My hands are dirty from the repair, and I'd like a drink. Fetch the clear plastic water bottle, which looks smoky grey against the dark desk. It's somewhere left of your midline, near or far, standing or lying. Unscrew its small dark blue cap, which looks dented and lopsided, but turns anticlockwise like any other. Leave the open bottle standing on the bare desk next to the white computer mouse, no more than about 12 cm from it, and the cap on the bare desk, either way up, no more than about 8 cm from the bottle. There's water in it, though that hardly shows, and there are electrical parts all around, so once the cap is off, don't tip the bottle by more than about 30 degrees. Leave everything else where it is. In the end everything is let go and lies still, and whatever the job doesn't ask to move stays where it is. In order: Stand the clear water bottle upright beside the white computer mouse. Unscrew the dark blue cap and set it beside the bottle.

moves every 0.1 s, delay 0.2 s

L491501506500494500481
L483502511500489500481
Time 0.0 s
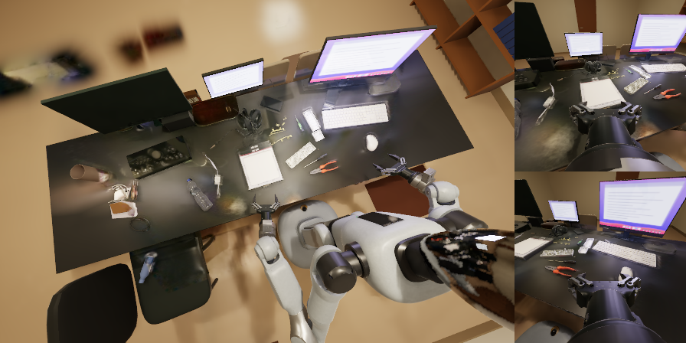C578 R669742320456557569584499554103e707703178 L509741273499556583600500502102e550697129

L479500517500485500487e493517512
L474501519500483500500e488521516
L475501519499485500500
L474501519499484500500
L472502517497485500500
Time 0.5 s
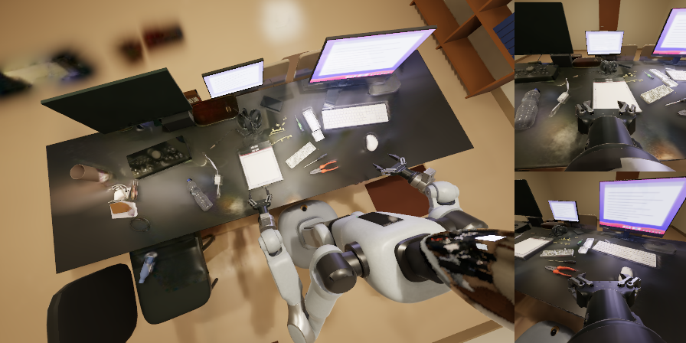C578 R669742320456557569584499554103e707703178 L496743280476557579596500529083e544704135

L472505514496487500500e441495518
L469504512495487501500
L469505511495487500500
L468503511495489500500e456499530
L467505509494490499500e457495531
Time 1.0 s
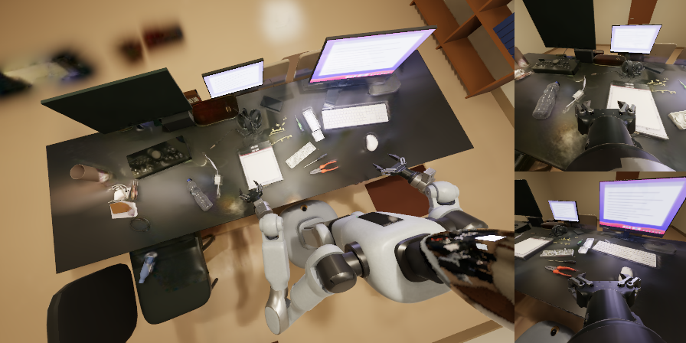C578 R669742320456557569584499554103e707703178 L480744286456562565584503554083e521706147

L465504507493490499500
L465504506493491499500
L464504505493492499500e464486529
L464505502492492499500e464480528
L463505500491493499500
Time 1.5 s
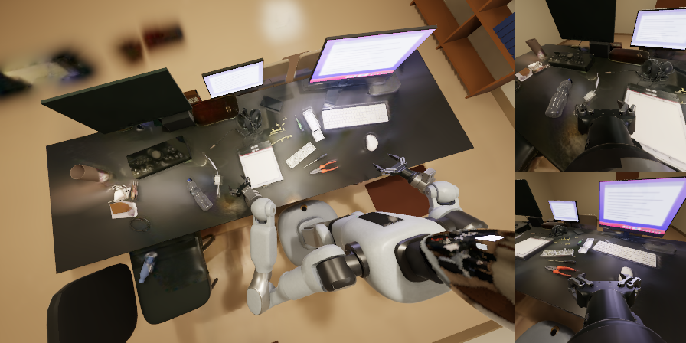C578 R669742320456557569584499554103e707703178 L463747290449570549574508567083e502703163

L464505500490494498500
L462505498490495498500e467465525
L461504497490496498500e467458523
L462505495489496498500
L462505494489496497500
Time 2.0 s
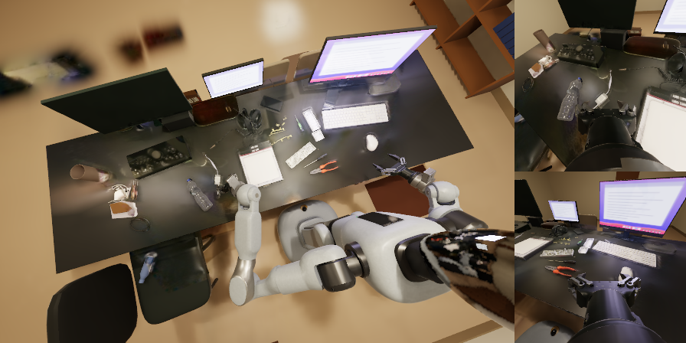C578 R669742320456557569584499554103e707703178 L446749290448579531568517571083e486689176

L462505492489497496500e475443526
L460504490488498497500e478438528
L459504487488499497500
L461507486489498498500e489451530
L464503485489499496500e491444531
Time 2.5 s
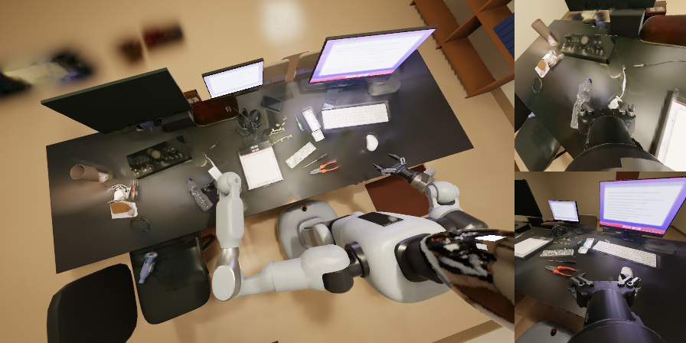C578 R669742320456557569584499554103e707703178 L432752288452586516568525569083e475668188

L456501480487499495500e494416548
L448499474485498495500e500397564
L436491469484497497500e506389573
L425478462486495501500e509391563
L414463457488493505500e512395551
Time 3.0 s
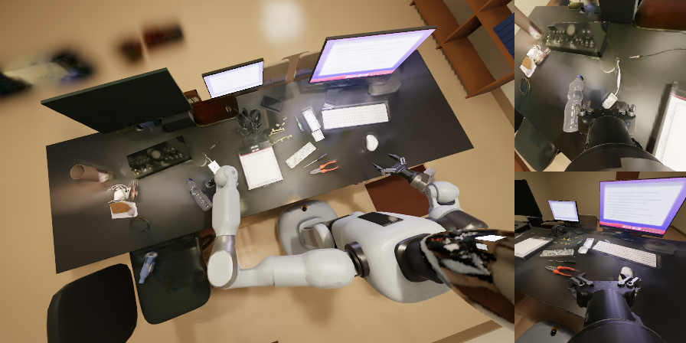C578 R669742320456557569584499554103e707703178 L438763294463592511575522563083e473656201

L410454455491492508500e514404539
L413450457494491510500e515417527
L425453463497491510500e514434518
L447466473498494507500e512455513
L473487486497498502500
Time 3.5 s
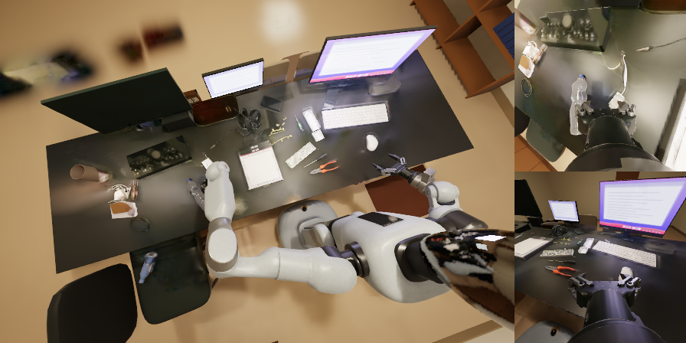C578 R669742320456557569584499554103e707703178 L422757286461592501572530563083e475637216

L490502494496500498500
L488501496496500499500e507493523
L490500498497501499500e509490525
L489499497
L491501494497500500500
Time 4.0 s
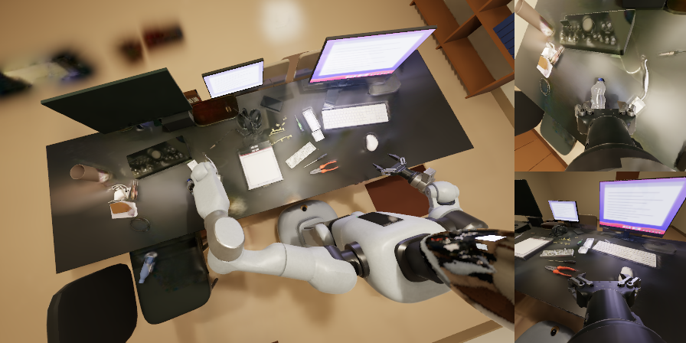C578 R669742320456557569584499554103e707703178 L413754283461592496572533561083e479627225

L493501496497500499500e510494524
L492500498497500499500e511494526
L491499496
L494499496
L499500498
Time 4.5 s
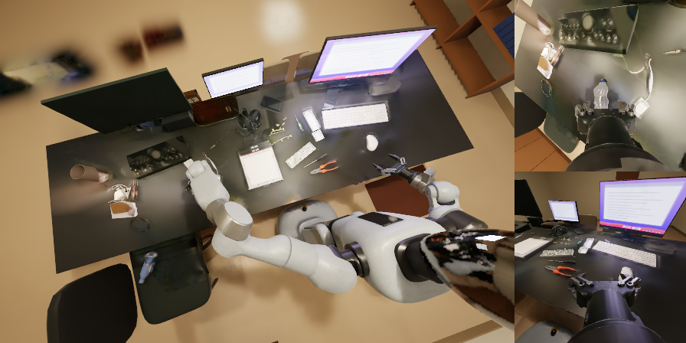C578 R669742320456557569584499554103e707703178 L410754281463593493572534560083e483625234

hold
hold
L499507495500500498500
L499514491500499496500
L495520486499498497500
L493523488499499497500
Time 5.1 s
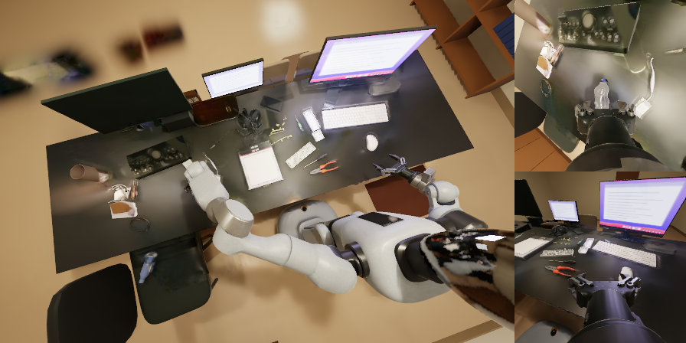C578 R669742320456557569584499554103e707703178 L410757279466594492573532561083e483627237

L493526491
L489525492500499499500
L491522497e494523499
L491518497e495520498
L493514499
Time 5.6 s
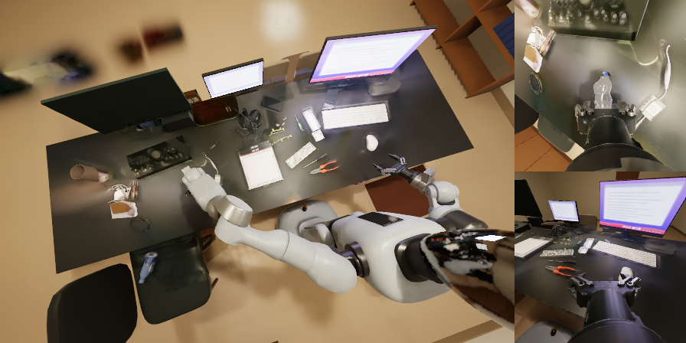C578 R669742320456557569584499554103e707703178 L407769275470595491573529561083e482635240

L494511500
L496505501500500501460
L499501502500500500460
L500500503501500500460
L499500502501500500460
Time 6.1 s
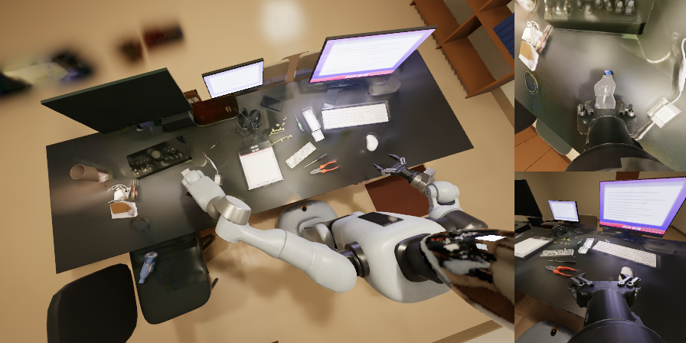C578 R669742320456557569584499554103e707703178 L405775274469595490573530562057e481642240

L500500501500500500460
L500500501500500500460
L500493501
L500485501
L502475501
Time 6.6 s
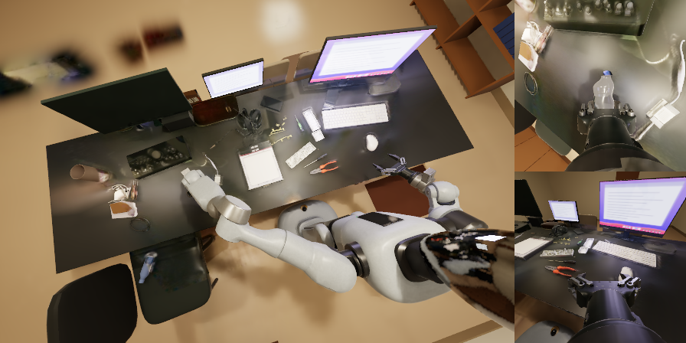C578 R669742320456557569584499554103e707703178 L405774274470595491573529562057e482639241

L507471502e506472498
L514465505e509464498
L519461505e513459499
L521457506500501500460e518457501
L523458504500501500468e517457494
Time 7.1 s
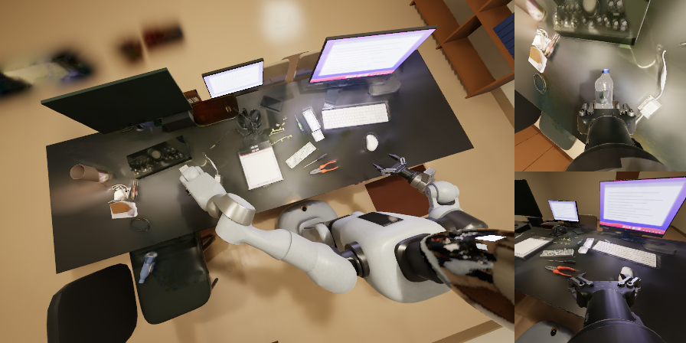C578 R669742320456557569584499554103e707703178 L408760276470595491573529562041e485629241

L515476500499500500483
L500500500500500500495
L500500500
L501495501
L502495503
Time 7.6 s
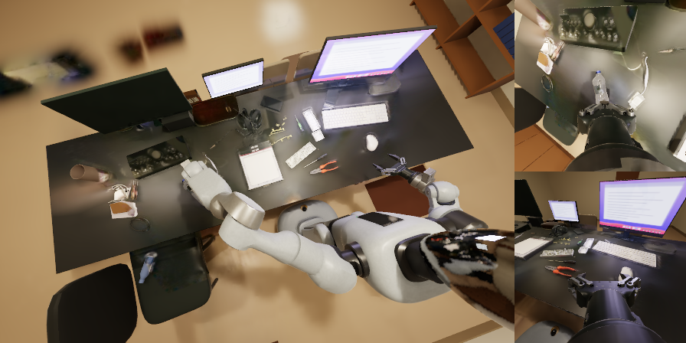C578 R669742320456557569584499554103e707703178 L414748278469595492573530562000e490616241

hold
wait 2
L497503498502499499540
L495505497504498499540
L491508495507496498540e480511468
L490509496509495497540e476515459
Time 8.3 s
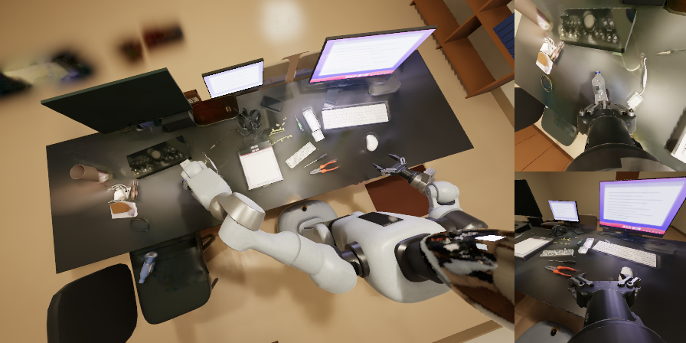C578 R669742320456557569584499554103e707703178 L414748278469595494573528563018e489616239

L489513496512493496540
L487514498513493496530
L485519496512493496515e481528463
L485522496511494496500e482533466
L489525499508495497500
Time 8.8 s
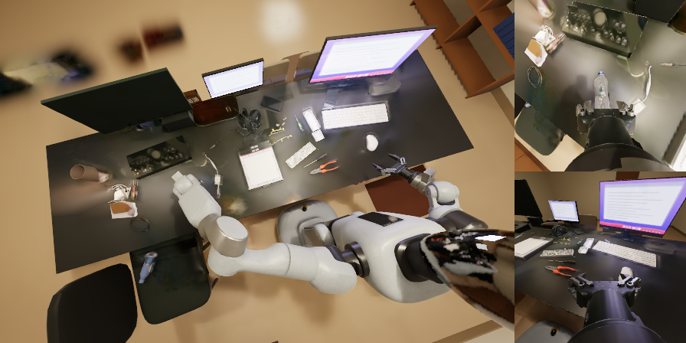C578 R669742320456557569584499554103e707703178 L408756276475596510566509574082e480625223

L490525502505497499500
L494526503503499499500
L494528500e497522509
L495524501e498519510
L495519502
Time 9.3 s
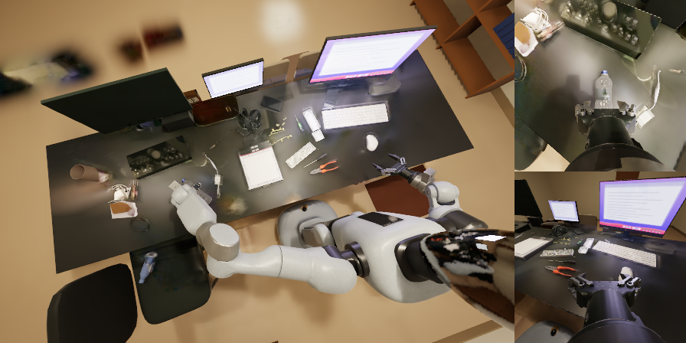C578 R669742320456557569584499554103e707703178 L405770276479596517563500578083e475637220

L496514502
L497511503
L497506502500500501460
L498501502500500501460
L499499502501500500460
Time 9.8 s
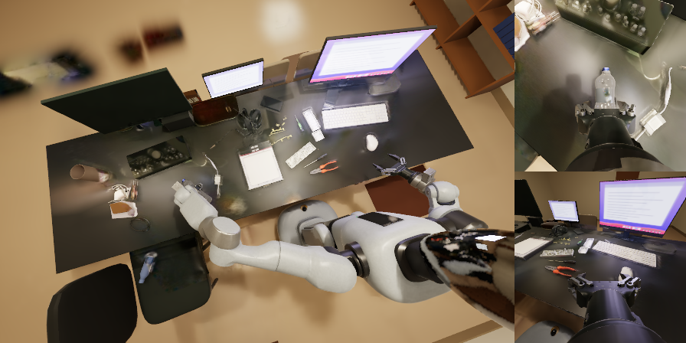C578 R669742320456557569584499554103e707703178 L403777276478596517563500578078e475643224

L500500501501500500460
L499500501500500500460
L500499501500500500460
L500499501500500500460
L500494501
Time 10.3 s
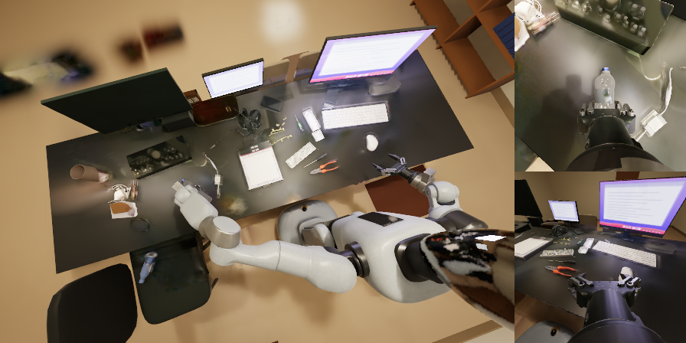C578 R669742320456557569584499554103e707703178 L403777276478596517563500578052e475643224

L500488500
L502481501
L506477501
L513472505
L518469506
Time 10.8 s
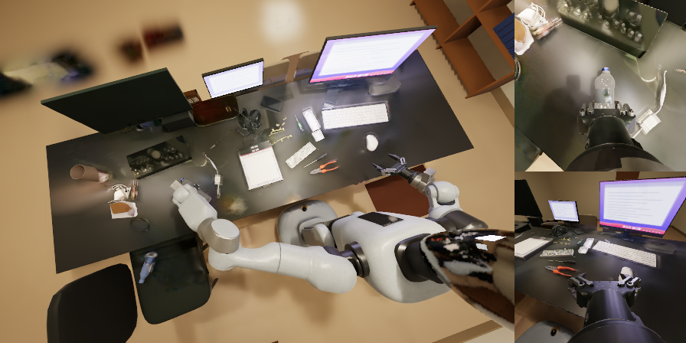C578 R669742320456557569584499554103e707703178 L404771277478596517563501578052e475640221

L514482505
L507496502
L501502497
L499501498
hold
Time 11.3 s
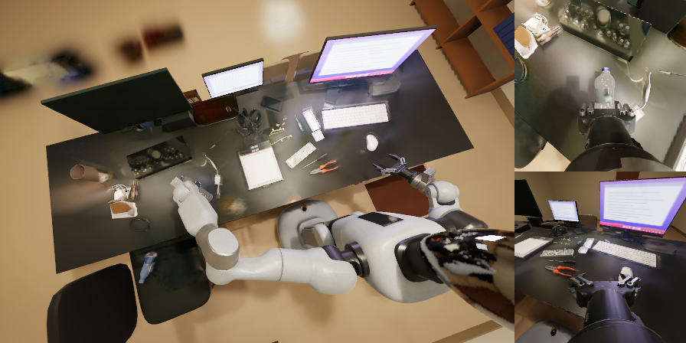C578 R669742320456557569584499554103e707703178 L408762279478596518563500578052e475633215

hold
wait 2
L510499503500505500490
L520497506500510500490
L531497510501514499490
L535498511501516499490
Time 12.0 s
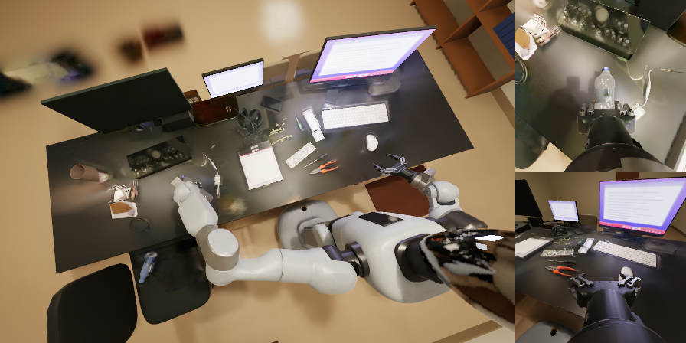C578 R669742320456557569584499554103e707703178 L411761279479596518568501573052e476631214

L538498510500516499490
L538498510500517499490e501494486
L538497510501518499490e501495486
L539498509501517499490
L539498507500517499490
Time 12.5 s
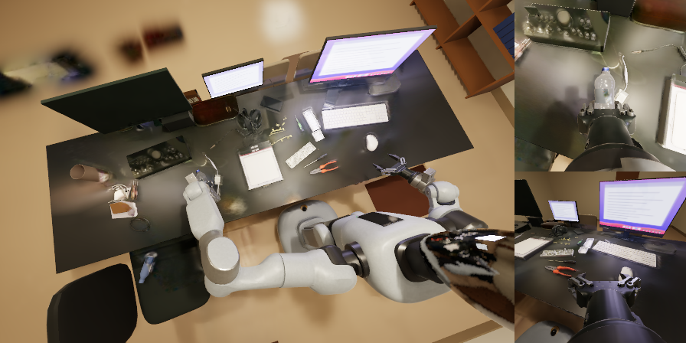C578 R669742320456557569584499554103e707703178 L428760284486596524587501549052e477627209

L539497506500517499490
L538497505501517500490
L539498504501518500490
L540499502500518499490
L539498502500518499490
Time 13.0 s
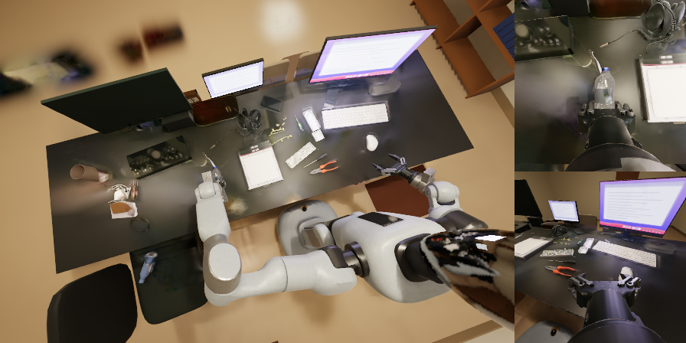C578 R669742320456557569584499554103e707703178 L445759286492596527597501523052e478623206

L538498501500518499490
L538499499500518499490e502495496
L538499498500518500490e501497494
L539499498501517499490
L540500497500517499490
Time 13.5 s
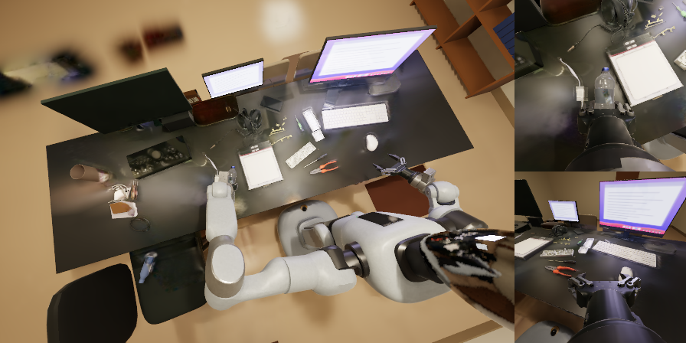C578 R669742320456557569584499554103e707703178 L464758286502596527599501487052e480618206

L538500495500518499490
L539500494500518499490e501498496
L538501492500517499490e500501494
L539500493501517499490
L539499493501517499490
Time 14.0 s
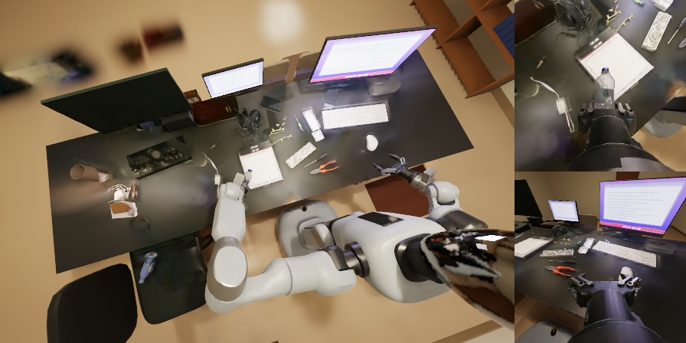C578 R669742320456557569584499554103e707703178 L483759282511596525590501456052e481616206

L538500491500518499490
L538501491499518499490e498504498
L538501491499517499490e497507496
L539500493501517499490
L539500492501518499490
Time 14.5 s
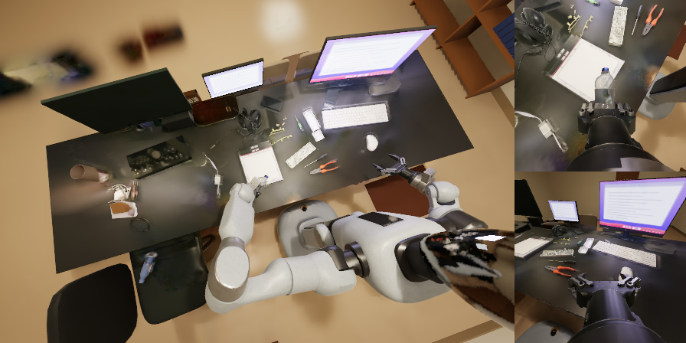C578 R669742320456557569584499554103e707703178 L500759278519596520572500430052e481615207

L539500491500517499490
L538501491500517499490e497507505
L538502491500518499490e495510504
L536510491500516499490
L532517492500514499490
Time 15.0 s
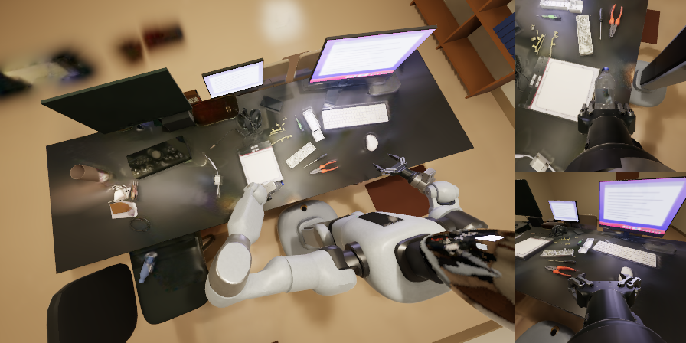C578 R669742320456557569584499554103e707703178 L518760274524596513546501411052e480617210

L522523494499509499490
L513523498500505499490e493523513
L505516500e493519504
L503514501
L501513502
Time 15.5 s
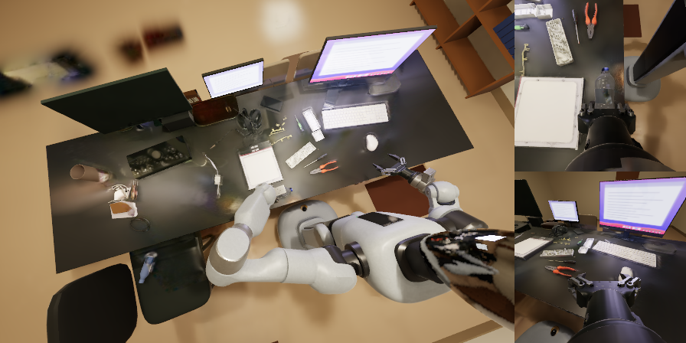C578 R669742320456557569584499554103e707703178 L527770271527596509533500406052e478624218

L501511501
L501509502
L501508502
L501504501
L501501502500501500526
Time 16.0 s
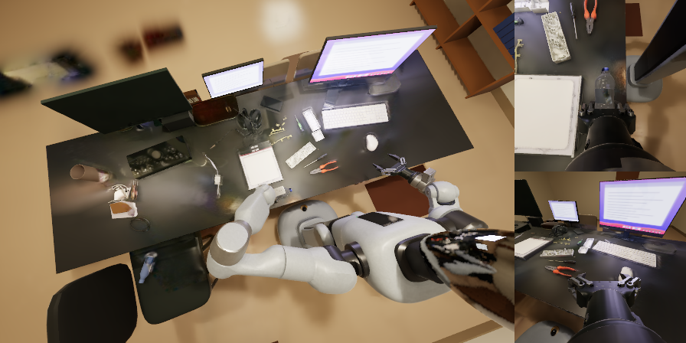C578 R669742320456557569584499554103e707703178 L527776271527596509533500406052e478628220

L501499502500501500526
L501499502500500500522e499503497
L502500500500500500506e498503496
L502500500
hold
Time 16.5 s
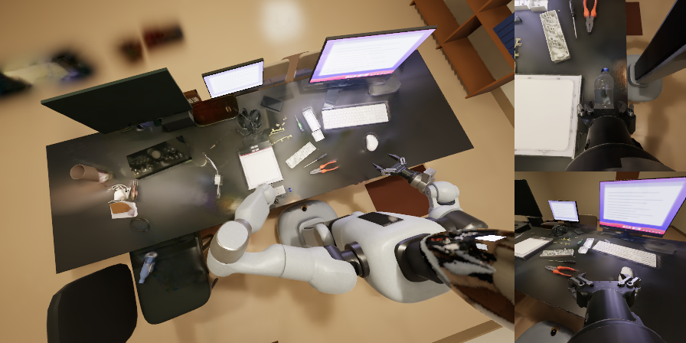C578 R669742320456557569584499554103e707703178 L527776271526596509532500405076e477629221

hold
L501499500499500504500
L502499500497500508500
L505499501496501511500
L505500501496501513500
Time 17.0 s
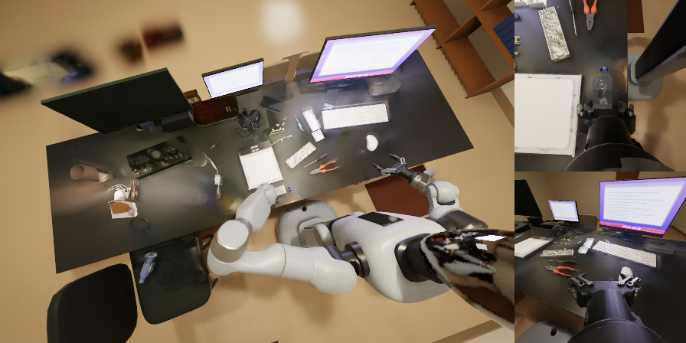C578 R669742320456557569584499554103e707703178 L527776271520598507533500406076e479628226

L506500500495501513500
L506500499495500513500e525491550
L505501501496501513500e530491553
L503502500495502514500
L503502500497501508500
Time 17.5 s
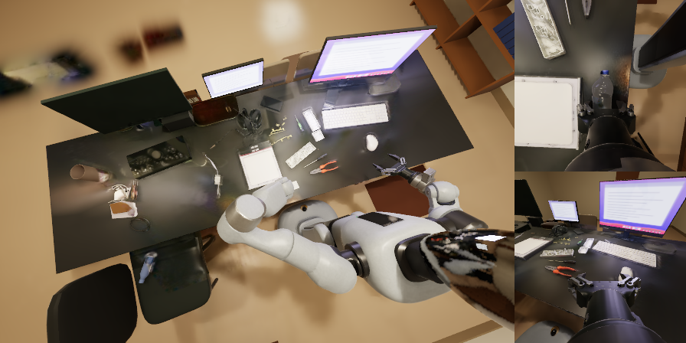C578 R669742320456557569584499554103e707703178 L529776272495600499533501406076e487626244

L502501502e509498511
Le503498503
hold
hold
hold
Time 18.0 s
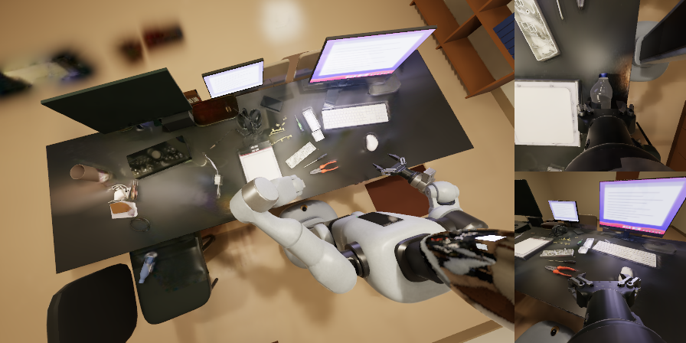C578 R669742320456557569584499554103e707703178 L530777272489599496532500405076e495624255

L493500503500501499500
L488500505500502499500
L490500504500501500460e510489506
L497500501500500500460e510492508
L498500501500500501460
L499500500500500501460
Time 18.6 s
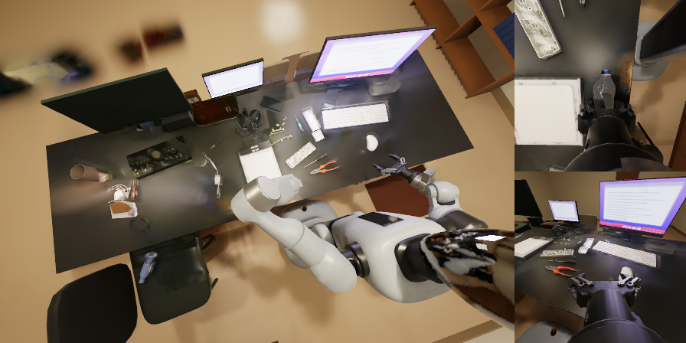C578 R669742320456557569584499554103e707703178 L527777273490599497530500405051e496622256

L499500500500500500460
L500500499499500500460
L500494499
L500487500
L503478502
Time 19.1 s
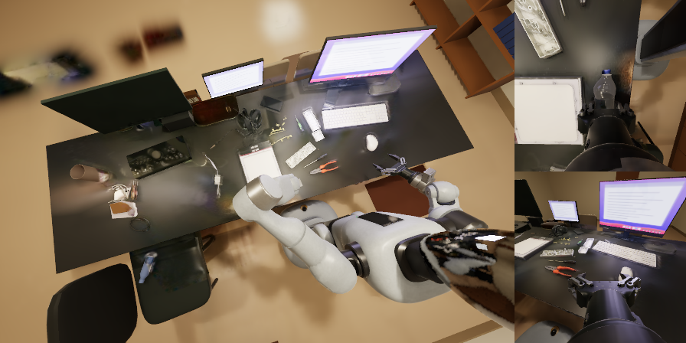C578 R669742320456557569584499554103e707703178 L526776273489599496530500405051e499619256

L506473502e522466500
L511467506e530459502
L513463509
L516462510
L519461512e529463490
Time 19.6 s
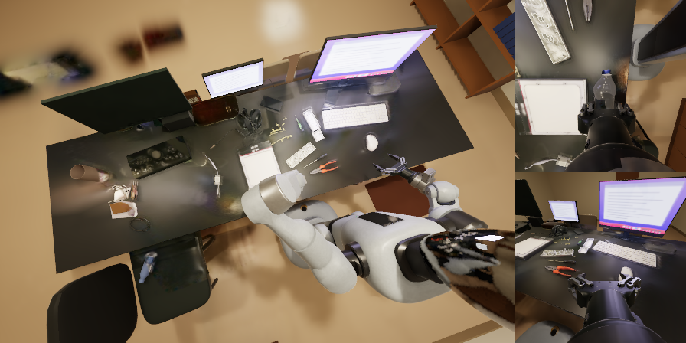C578 R669742320456557569584499554103e707703178 L530762275489599496531499405051e506606254

L512476508e524475496
L502492503
L500500498
hold
hold
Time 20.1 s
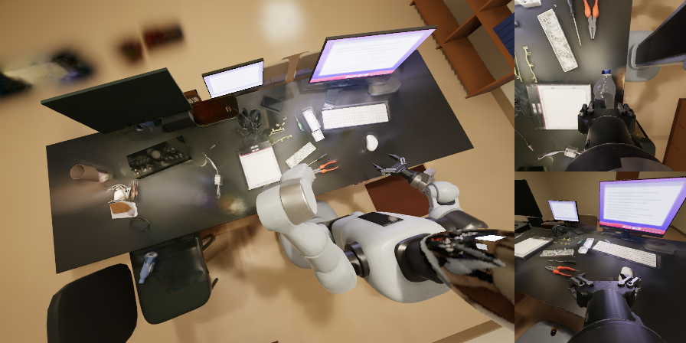C578 R669742320456557569584499554103e707703178 L535752278489599496530500405051e513596251

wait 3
L508497505502499497490
L517494511504498494490
Re512489500 L525491516506498492490e509489495
Re515486500 L528489518506498491490e513487496
R499502498 L526488517506497492490
L527489518506497491490
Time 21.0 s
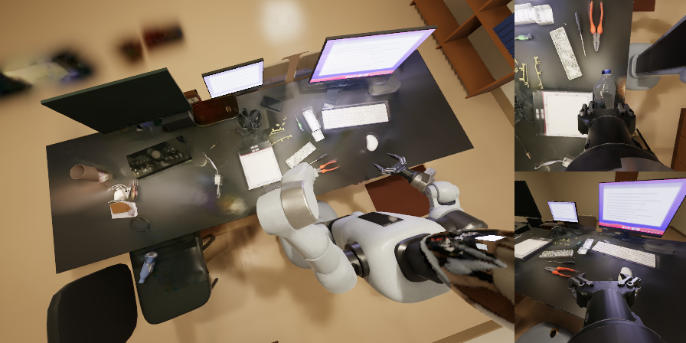C578 R669742320456557569584498554103e709701178 L544749284500600503533502406051e514594249

L530489519506498490490e498497494
Re515486501 L529489519506497491490e499498496
Re518483502 L528489520507497491490
R500502498 L530489519507497490490
L530490517506497491490
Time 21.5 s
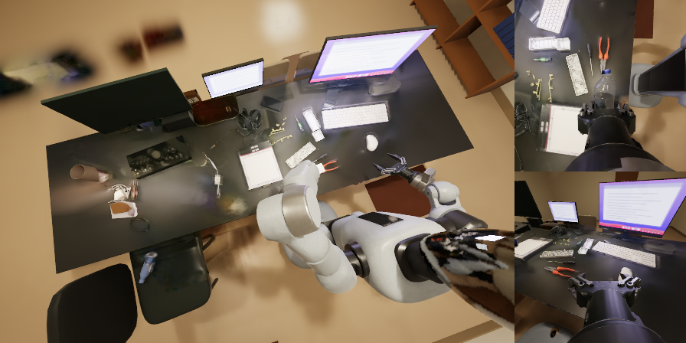C578 R669742320456557569584499554103e713698179 L559743293516598514539507408051e513593246

L530490517506497491490
R499498505499501500460e517490508 L530490518506497490490
R498496510498502500460e522492514 L530491518506497490490
R496494514497502498464 L530491518506497490490e484517503
R495491518497503498484 L530491518506498490490e483520503
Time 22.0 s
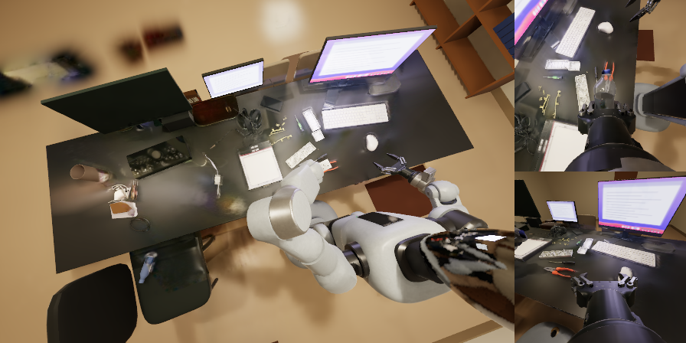C578 R669741322457558569585500553073e719695183 L574738303531591526546509412051e507597246

R492486525498503499494e535495539 L530491518506497490490
R492485529497504499500e560465556 L530491519506497490490
R493489526495503497500 L530491519506497491490
R493491524495503496500 L529492520506497491490
R494489527495504496500e536463567 L530493519506497490490e490525513
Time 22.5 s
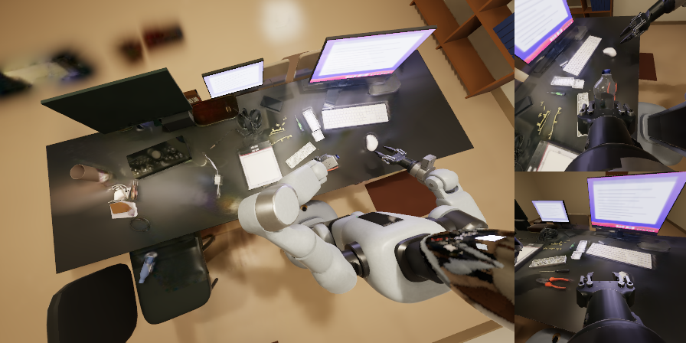C578 R667736334464564568589502545057e735690204 L589733312545581537552510415051e502606250

R494488529495504497500e527467567 L530494519506497490490e490528513
R495487530496504497500 L531493519506497490490
R496487530496504497500 L530493519506497491490
R496488530496504497500e508460561 L530495519506497491490
R497488531496505497500e504451561 L530496519506497490490e500531519
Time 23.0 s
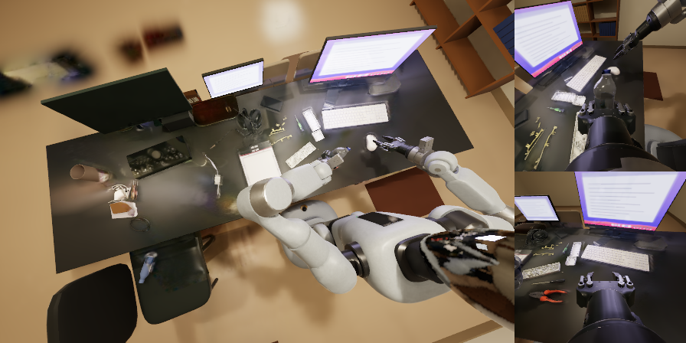C578 R663730348472572564593503537057e749673235 L604730322555568548558510419051e501617257

R497489530496505496500 L531498519506497490490e500535519
R497489530496505496500 L530499520506497490490
R496488530495505497500 L531500520506497490490
R497489530495506497500 L530502520506497490490
R498486532496505496500 L529503519506497491490e510538519
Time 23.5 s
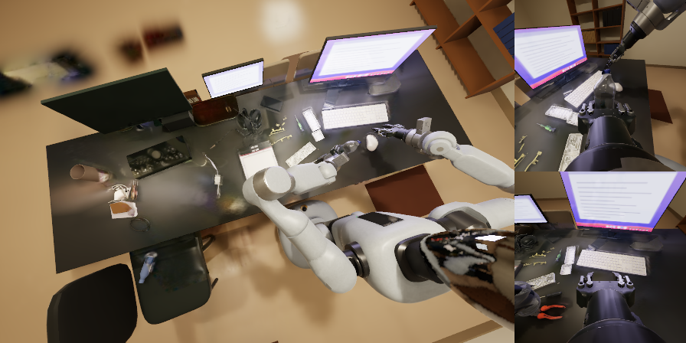C578 R660724362480578559596503529057e747653262 L620729332563552558564508423051e504632267

R497486531495504496500 L529503520506497491490e510541517
R497485528493501495500 L530503521505497490490
R497485525491498493500 L529503521506496490490
R499487516490494492500e471457526 L528504522506496490490
R500489508490491492500e455422516 L529507520506497491490e516548509
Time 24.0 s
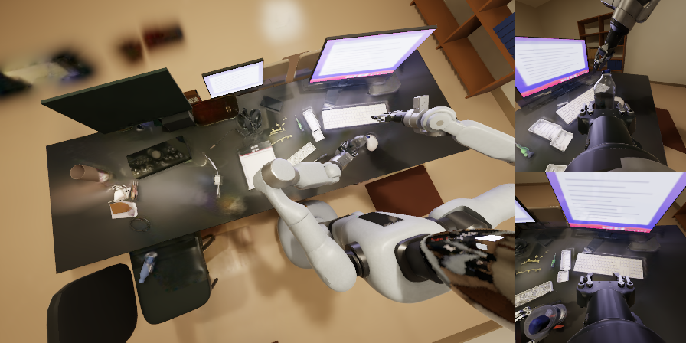C578 R658718375488586549597499526057e735631280 L635730341567534566569505428051e511651277

R505493499490489492500 L527507521506496491490e516553505
R513492497492489490500 L526509521505496490490
R514495493493489491500 L527508521505497491490
R511498489493488491500 L526510522505497493490e523546499
R510500486492487492500e444465500 L526510522503498496490e521543496
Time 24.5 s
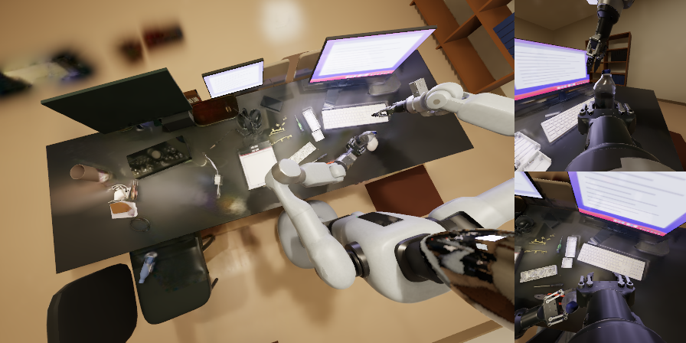C578 R656714373488595530588496547057e712600286 L651734350568516571572500431051e522672281

R508499486493487493500e453475501 L524513521
R508499494497493495500 L515504515
R505500492496492495500 L510508511e509520495
R503501488494489495500e475492503 L510512509e509526492
R501501492496493497500e469490502 L508510506
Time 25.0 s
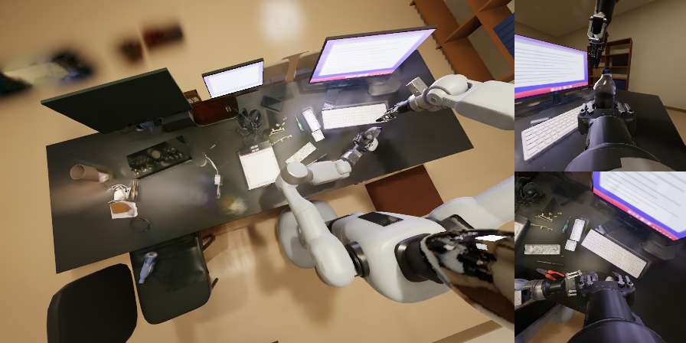C578 R659714366492598518577495564057e693587285 L661738357568511572573499432051e531685281

R504501493497493496500 L504506505
R504501490495491495500 L502507503
R501501491496492496500e472494502 L502507501e500518491
R500501496498495498500e468493501 L502504500e498518489
R503501496498496497500 L498502501
